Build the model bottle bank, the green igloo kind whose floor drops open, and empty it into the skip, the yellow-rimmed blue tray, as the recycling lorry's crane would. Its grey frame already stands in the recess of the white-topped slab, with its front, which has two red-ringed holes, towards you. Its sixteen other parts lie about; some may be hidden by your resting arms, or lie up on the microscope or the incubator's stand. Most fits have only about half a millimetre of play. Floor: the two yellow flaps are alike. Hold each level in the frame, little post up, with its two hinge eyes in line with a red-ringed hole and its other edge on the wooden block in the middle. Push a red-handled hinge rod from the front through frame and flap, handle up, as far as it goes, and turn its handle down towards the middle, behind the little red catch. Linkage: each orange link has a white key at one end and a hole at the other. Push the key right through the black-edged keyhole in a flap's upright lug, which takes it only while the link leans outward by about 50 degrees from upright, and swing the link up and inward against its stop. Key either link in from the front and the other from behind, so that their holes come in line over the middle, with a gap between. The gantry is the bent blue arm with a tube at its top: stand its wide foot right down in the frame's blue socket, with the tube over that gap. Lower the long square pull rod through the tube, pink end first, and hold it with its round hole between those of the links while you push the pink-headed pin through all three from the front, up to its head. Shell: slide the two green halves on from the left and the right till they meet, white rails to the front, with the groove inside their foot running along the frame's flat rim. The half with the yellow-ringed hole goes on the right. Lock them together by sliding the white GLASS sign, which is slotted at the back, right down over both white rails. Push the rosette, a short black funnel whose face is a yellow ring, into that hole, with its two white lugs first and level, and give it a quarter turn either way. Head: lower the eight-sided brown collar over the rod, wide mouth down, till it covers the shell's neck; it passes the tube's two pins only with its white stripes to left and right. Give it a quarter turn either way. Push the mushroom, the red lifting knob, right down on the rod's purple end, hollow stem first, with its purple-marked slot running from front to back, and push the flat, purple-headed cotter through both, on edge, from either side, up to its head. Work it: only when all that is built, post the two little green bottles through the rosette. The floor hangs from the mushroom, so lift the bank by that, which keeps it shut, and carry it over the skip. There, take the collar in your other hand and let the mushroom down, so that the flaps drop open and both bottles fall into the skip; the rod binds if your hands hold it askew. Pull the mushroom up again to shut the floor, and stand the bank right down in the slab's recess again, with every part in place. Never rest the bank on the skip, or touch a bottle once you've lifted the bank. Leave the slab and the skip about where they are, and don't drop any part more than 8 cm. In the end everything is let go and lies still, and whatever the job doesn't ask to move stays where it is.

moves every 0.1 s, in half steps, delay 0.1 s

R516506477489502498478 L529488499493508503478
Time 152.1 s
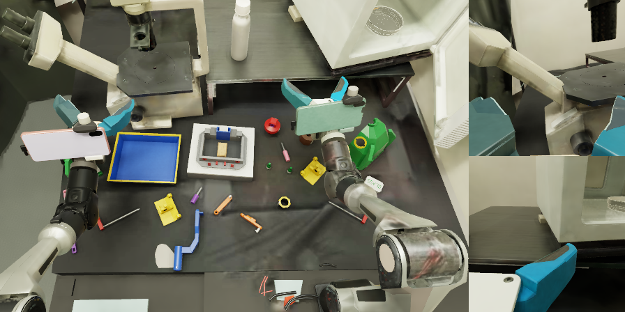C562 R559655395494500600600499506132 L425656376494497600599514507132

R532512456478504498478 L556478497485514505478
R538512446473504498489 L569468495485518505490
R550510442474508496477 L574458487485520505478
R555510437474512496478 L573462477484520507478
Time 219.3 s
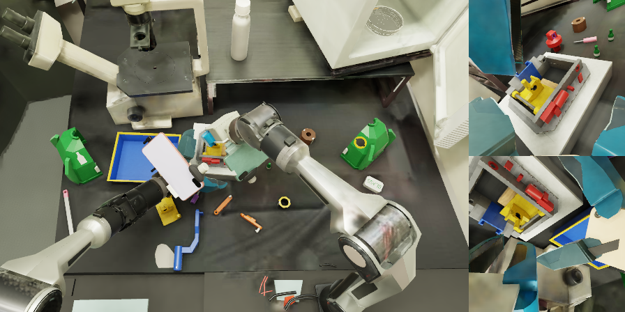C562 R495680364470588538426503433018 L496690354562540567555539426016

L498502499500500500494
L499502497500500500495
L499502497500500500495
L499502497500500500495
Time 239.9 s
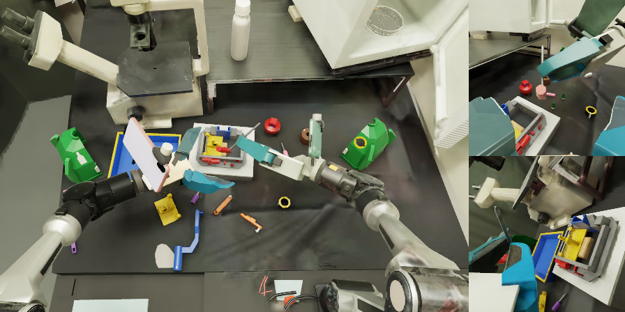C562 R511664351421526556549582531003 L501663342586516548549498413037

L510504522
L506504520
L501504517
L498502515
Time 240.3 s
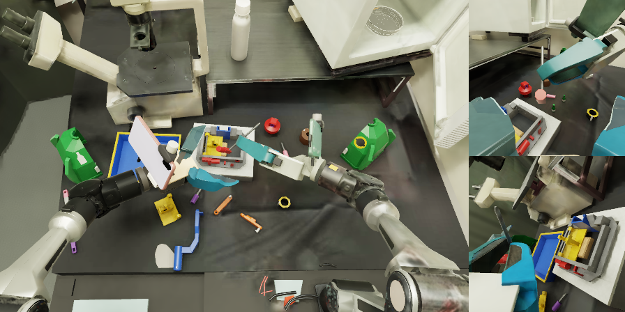C562 R511664351421526556549582531003 L504663343586516548549498413037

L496502514
L495502511
L495502511
L495502511
L495502511
L495502511
L495502511
L495502511
L495504511
L496502510
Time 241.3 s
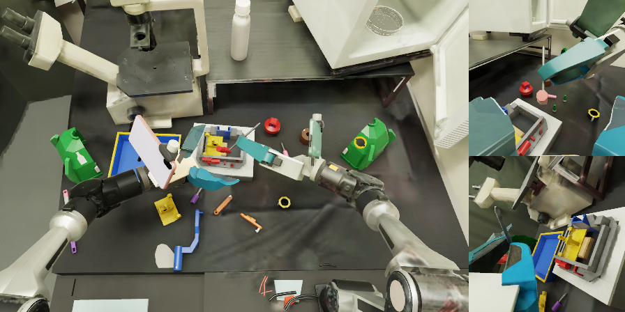C562 R511664351421526556549582531003 L504663344586517549550498413037

L498502508
L499500506
L498500503
hold
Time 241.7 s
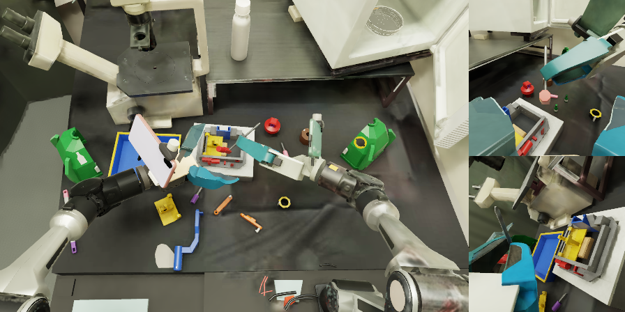C562 R511664351421526556549582531003 L503663345585517549550498413037

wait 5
L499500502500498500464
L499500502500500500464
L500500500500500500479
L500500500500500500490
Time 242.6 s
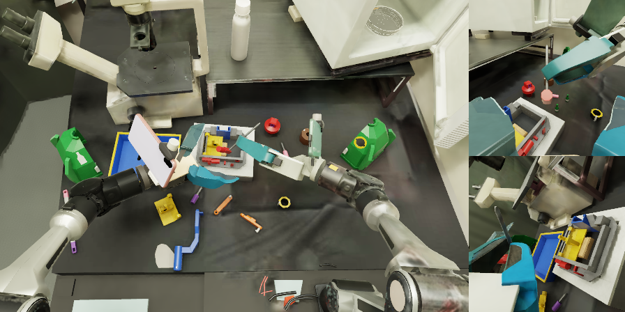C562 R511664351421526556549582531004 L503663345585517549550498414011

L500500500500500500490
L500500500500500500490
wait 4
R500500500500500500514
R500500500500500500514
R500500500500500500509
R500500500
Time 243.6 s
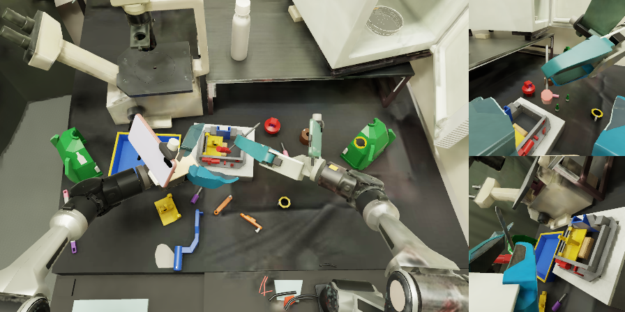C562 R511664351421526556549582531016 L503663345585517550551498414011

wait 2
R510498495
R518496490
R521496485
R512496484
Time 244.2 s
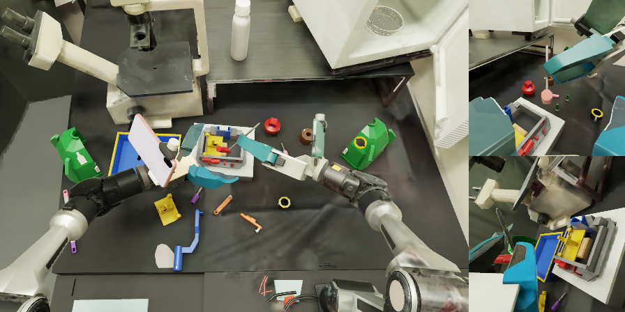C562 R513663351421526556549582531016 L503663345585517550551498414011

R508500484
R508502484
R512502484
R513502482
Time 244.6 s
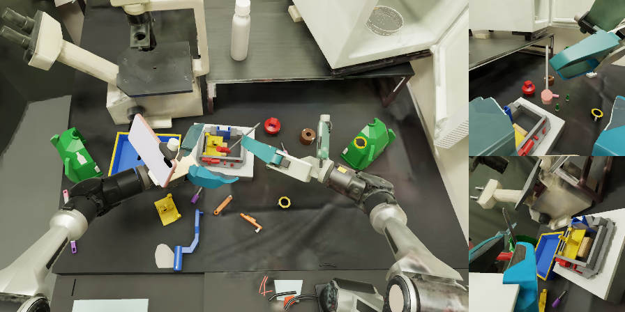C562 R515662350421525556549581532016 L503663345585517550551498414011

R512502481
R507502485
R502504489
R500506493
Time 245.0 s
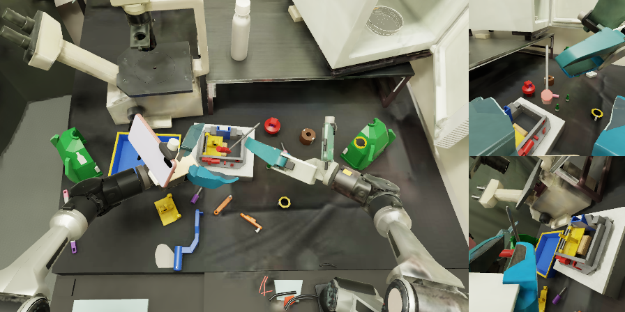C562 R517661348421525556548581532016 L503663345585517550551498414011

R500506493
R500506493
R500506493
R499506494
R499506494
R499504494
R499504494
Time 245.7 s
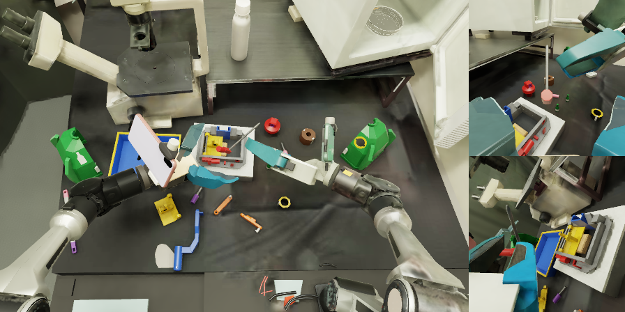C562 R517662348421525556548582532016 L503663345585517550551498414011

R499504494
R499504497
R499504497
R499504497
R499504497
R499504497
R499504497
R499502497
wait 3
L496492495494494491490
L489484491485486482490
L475476487473476467490
L462474486464468459490
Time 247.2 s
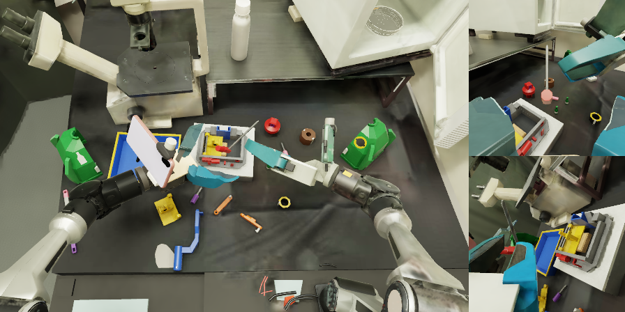C562 R517662347421525556548582531016 L502662344584514552554492416011

R481504507491504504500 L441480492456458449490
R463504517480506509500 L427486497450452444490
R436506528468510513500 L411498504448450440490
R419502540461514518500 L400508509448448440490
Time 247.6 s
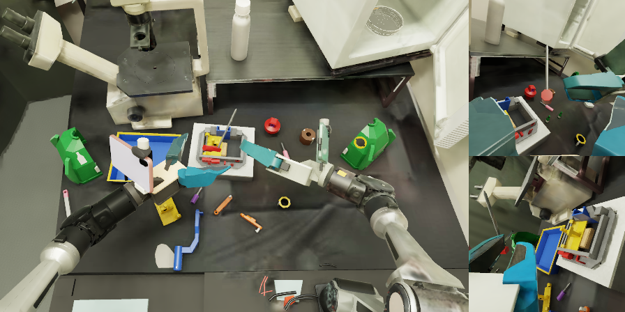C562 R513663347421527554547585526016 L494657343573506568564459435011

R399502539456518518500 L391520513448446440490
R386504536453520518500 L384530518447444441490
R379506522455522517500 L379540517447446441490
R375506512456524515500 L377546516448446440490
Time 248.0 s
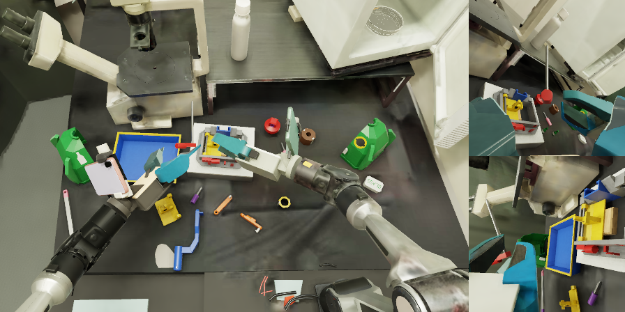C562 R495663350421533553540592502016 L477659345551507586560425471011

R379512494452528513505 L379550513448446440490
R382516482449532511505 L378552512448444440490
R398536463435540510500 L382552505448444440490
R410552447426544506500 L387544504450444441490
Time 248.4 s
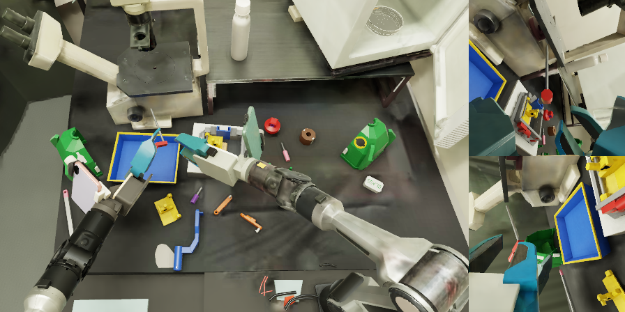C562 R474664347426541554531591473021 L459667348528521594535407511011

R440572437418548504500 L394526496450442441490
R462582436419550502500 L401514489452442440490
R486586439420552500500 L414500473456448445490
R497588440419550497500 L432492458460456447490
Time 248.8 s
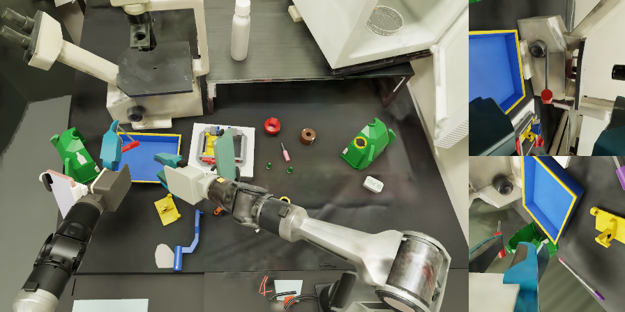C562 R464675337438562548516570431021 L441671348506542591497409542011

R504582437417550501500 L458488453470470458490
R505576435417548501500 L475486452478478470490
R502562443425546503500 L485492467489486484490
R500550451431542505500 L489496479494490491490
